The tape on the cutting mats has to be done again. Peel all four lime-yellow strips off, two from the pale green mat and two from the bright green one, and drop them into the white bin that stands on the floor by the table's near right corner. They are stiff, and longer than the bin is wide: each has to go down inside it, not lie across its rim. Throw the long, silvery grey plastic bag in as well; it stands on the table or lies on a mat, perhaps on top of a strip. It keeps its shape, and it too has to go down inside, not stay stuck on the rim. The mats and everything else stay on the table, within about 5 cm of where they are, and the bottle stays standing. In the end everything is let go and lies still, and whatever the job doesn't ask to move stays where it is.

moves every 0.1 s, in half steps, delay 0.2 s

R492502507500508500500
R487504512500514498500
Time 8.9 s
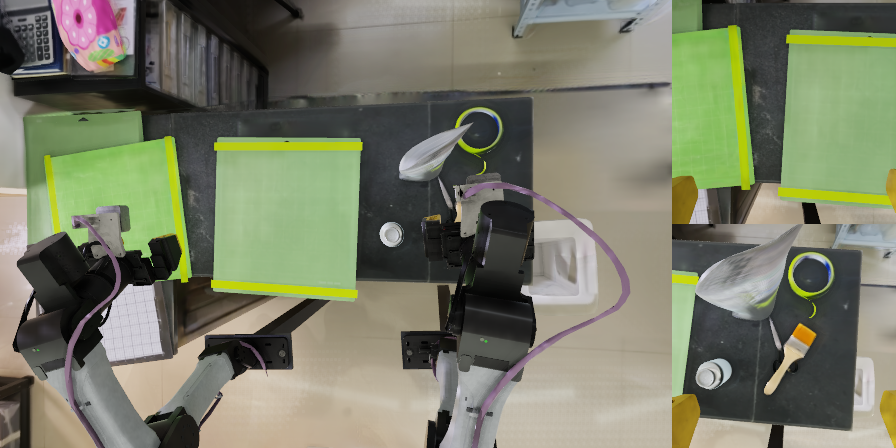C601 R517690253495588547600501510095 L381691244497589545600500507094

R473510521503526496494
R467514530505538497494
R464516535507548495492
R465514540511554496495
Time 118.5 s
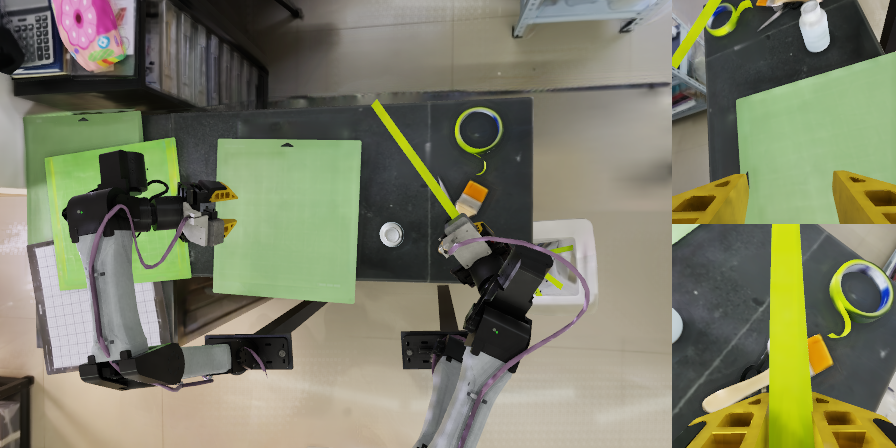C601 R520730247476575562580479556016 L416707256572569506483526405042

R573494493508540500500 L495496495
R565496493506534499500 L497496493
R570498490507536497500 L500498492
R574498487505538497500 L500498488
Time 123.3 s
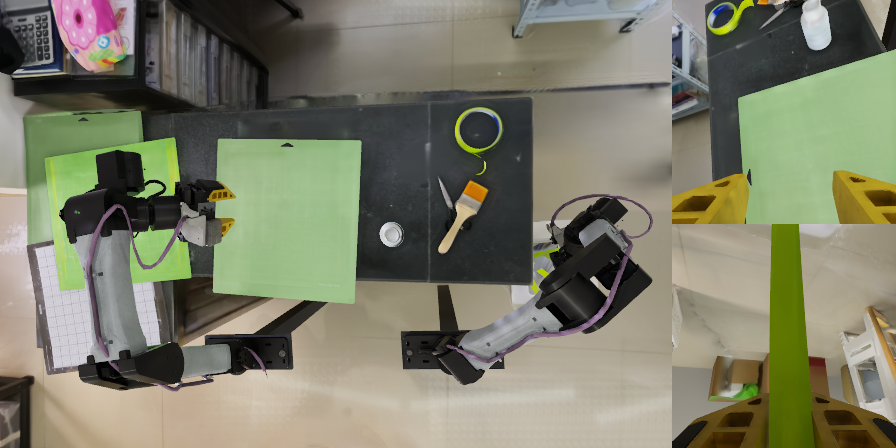C601 R585804216520580443595499532016 L415707256572569507483527405042

R497500485489496504500 L502500490494500499500
R495498487489496504500 L502500490494500499500
R494496489491496504500 L502498490494500499500
R495496493495498505500 L502500490494500499500
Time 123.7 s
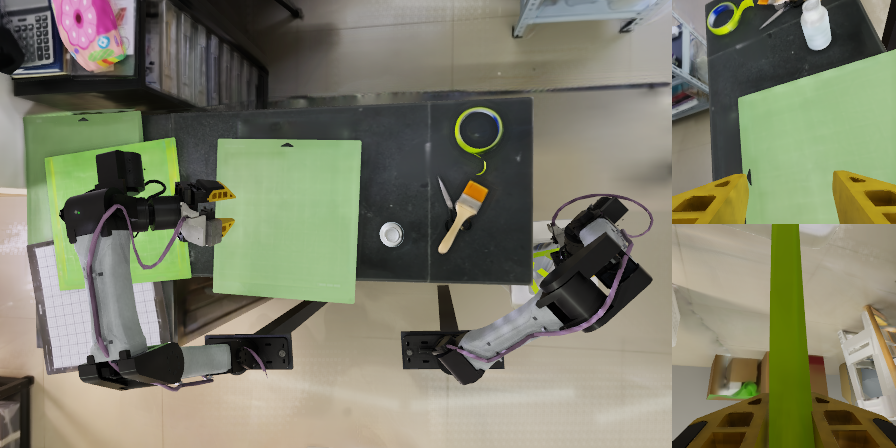C601 R586805216521579442594499533016 L415707256572569507483527405042

R497498495 L502500490494500499500
L502500490494500499500
L502500490494500499500
L502500490494500499500
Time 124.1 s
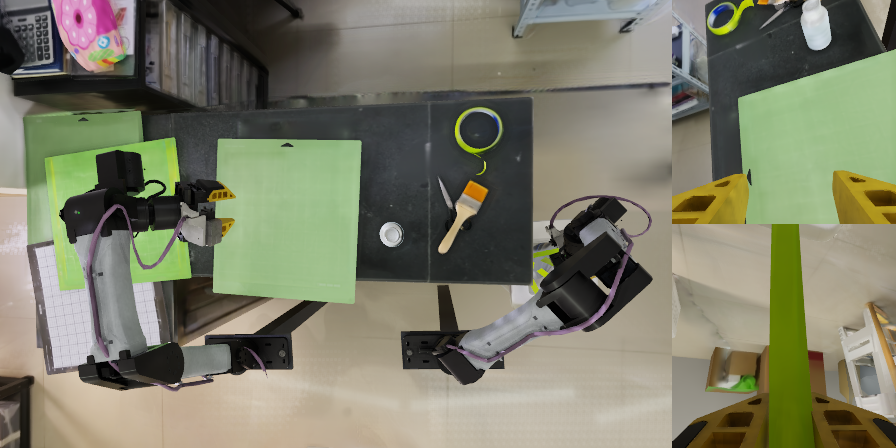C601 R585804215520578440594502534016 L415707256572569507483527405042

L502498490494500499500
L502498490494500499500
R502530500 L502500490494500499500
R504560499 L502500490494500499500
R506578499 L502498490494500499500
R505556503503500496527 L502498490494500499500
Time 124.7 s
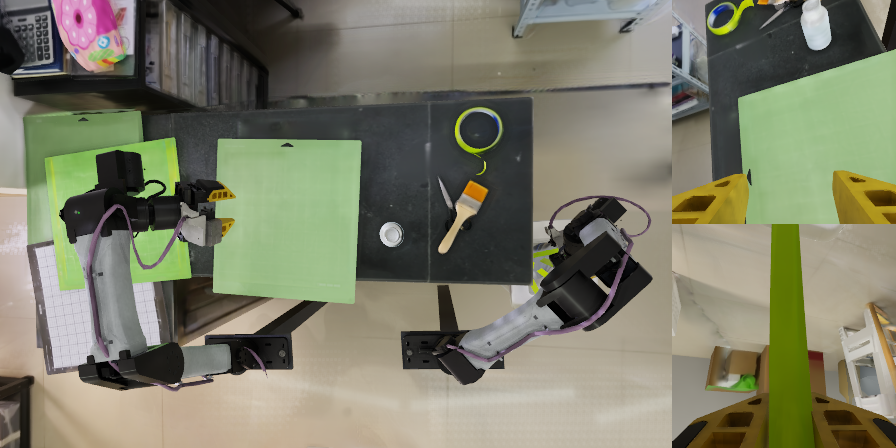C601 R585806214520577440594503534016 L415707256572569507483527405042

R511524506505500495527 L502500490494500499500
R518502512506500491516 L502498490494500499500
R518498514506500493500 L502498490494500499500
R516498512506502493500 L502500490494500499500
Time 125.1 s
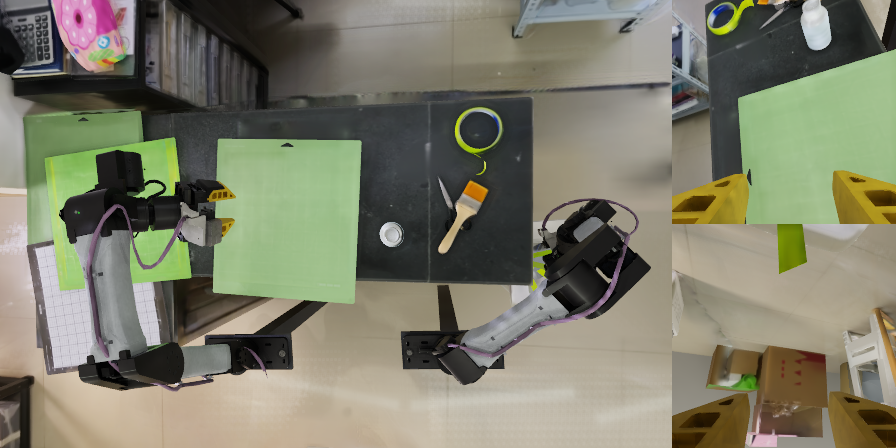C601 R584815213518577438594506535041 L415707256572569507483527405042

R514496509506502493500 L502500490494500499500
R514490503511502498500 L502498490494500499500
R515482497516502501500 L502498490494500499500
R519470488527502510500 L502498490494500499500
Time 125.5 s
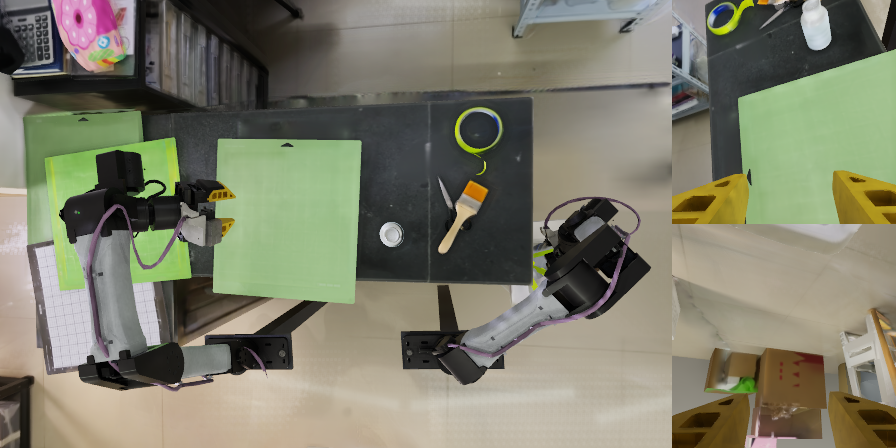C601 R585815214520577440594503535041 L415707256572569507483527405042

R525458489538504516500 L502500490494500499500
R532454492547504518500 L502500490494500499500
R532454494551502519500 L502498490494500499500
R524458493553498519500 L502500490494500499500
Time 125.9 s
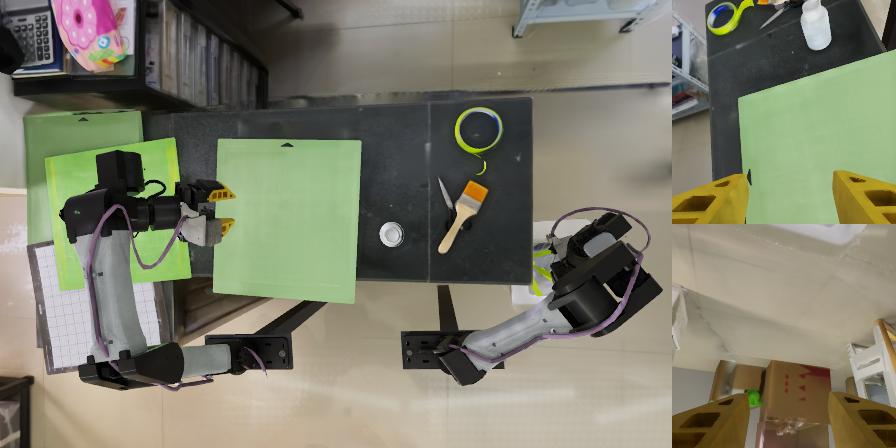C601 R587811209513583447595505532041 L415707256572569507483527405042

R518460492555494520500 L502498490494500499500
R516456493558492516500 L502500490494500499500
R518452493558490514500 L502498490494500499500
R517450495559490512500 L502498490494500499500
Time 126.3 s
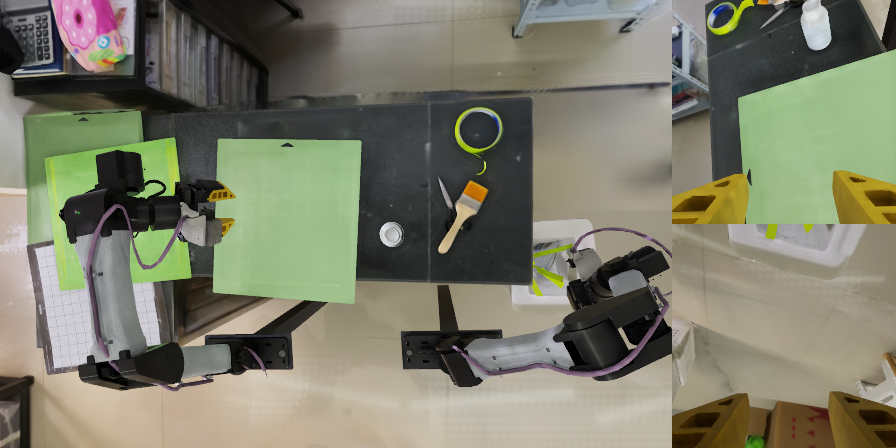C601 R591805204504594466595507529041 L415707256572569507483527405042

R517450497561490511500 L502498490494500499500
R506456501555490511500 L502500490494500499500
R499460506549490512500 L502500490494500499500
R494470517535490509500 L502500490494500499500
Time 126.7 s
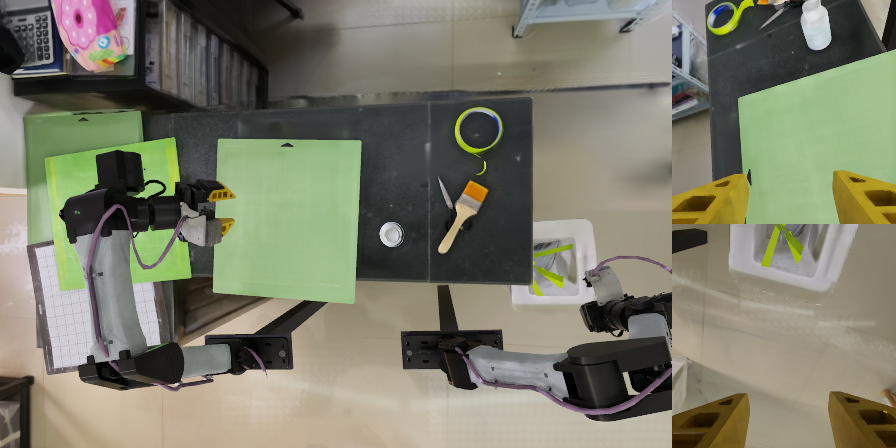C601 R596799198499600491595504530041 L415707256572569507483527405042

R497474526523490505500 L502498490494500499500
R503476527518492500500 L502500490494500499500
R507478524515496497500 L502500490494500499500
R510478522511498496500 L502500490494500499500
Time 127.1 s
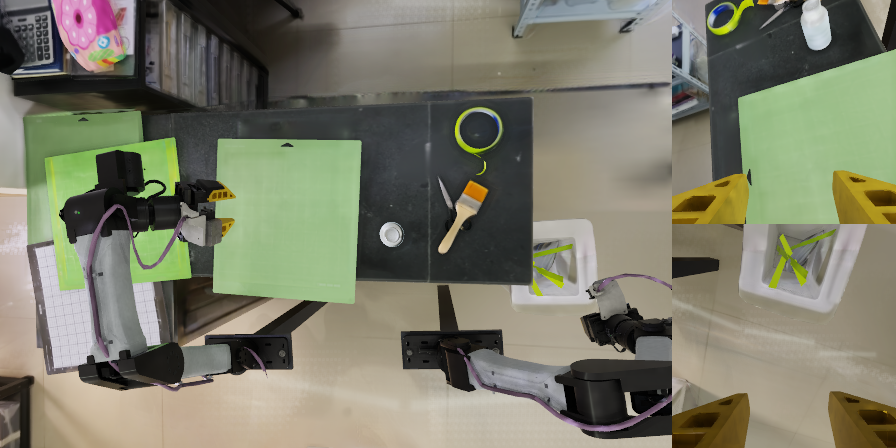C601 R594797196493600503594506533041 L415707256572569507483527405042

R510478520511498496500 L502500490494500499500
R509480516509500496500 L502498490494500499500
R506488511507500497500 L502500490494500499500
R503496507 L502498490494500499500
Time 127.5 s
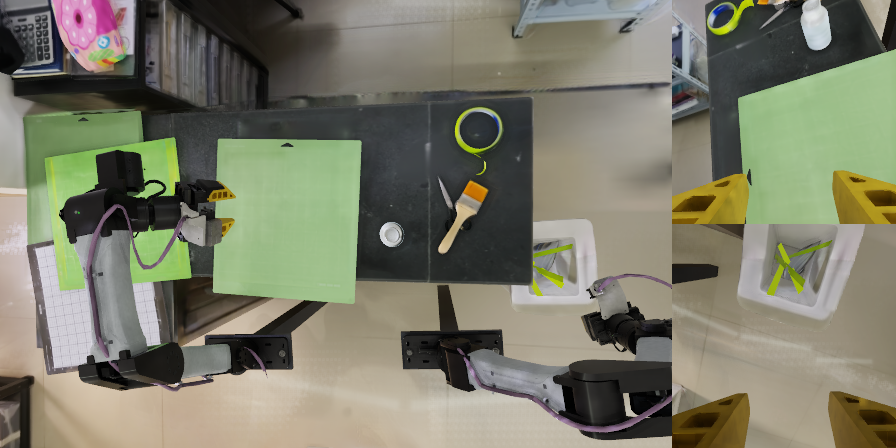C601 R595795198493600507594504534041 L415707256572569507483527405042

L502500490494500499500
L502500490494500499500
L502500490494500499500
L502498490494500499500
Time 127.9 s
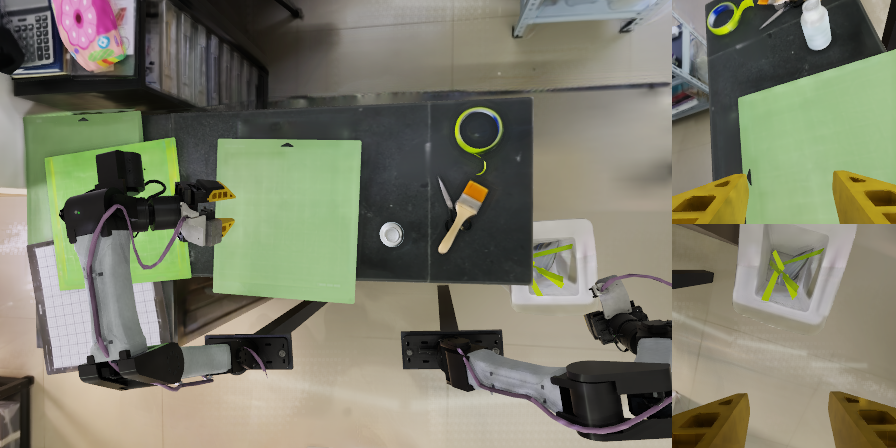C601 R595794199494599509594502534041 L415707256572569507483527405042

L502498490494500499500
L502500490494500499500
L502498490494500499500
L502498490494500499500
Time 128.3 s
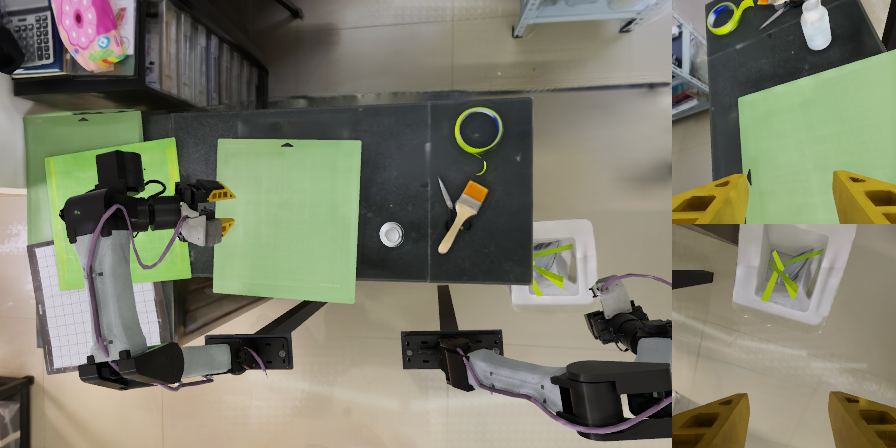C601 R596794199495599509594502534041 L415707256572569507483527405042

L502498490494500499500
L502498490494500499500
L502498490494500499500
L502500490494500499500
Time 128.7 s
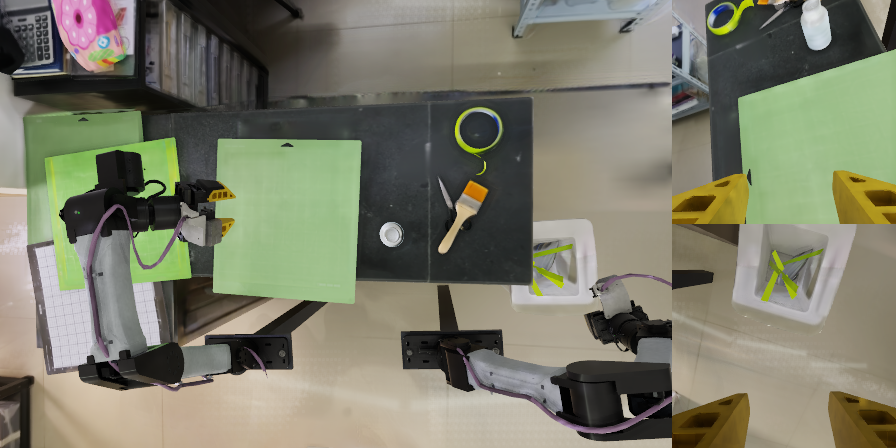C601 R596794199495599509594502534041 L415707256572569507483527405042

L502500490494500499500
L502498490494500499500
L502498490494500499500
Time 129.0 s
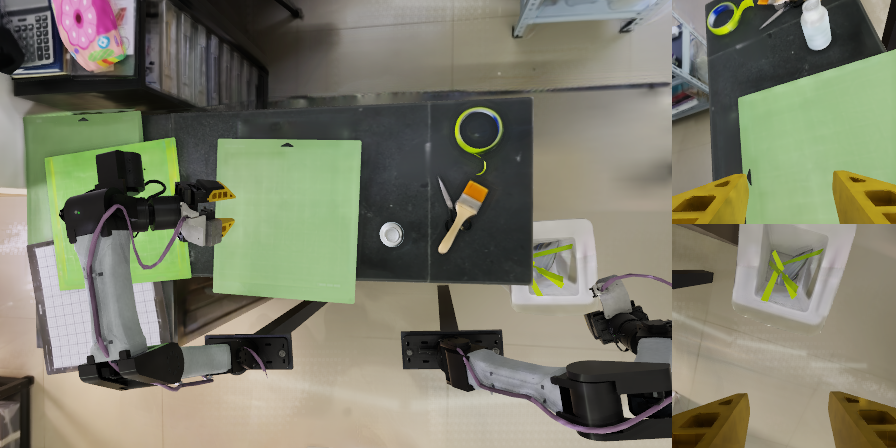C601 R596794199495599509594502534041 L415707256572569507483527405042

done
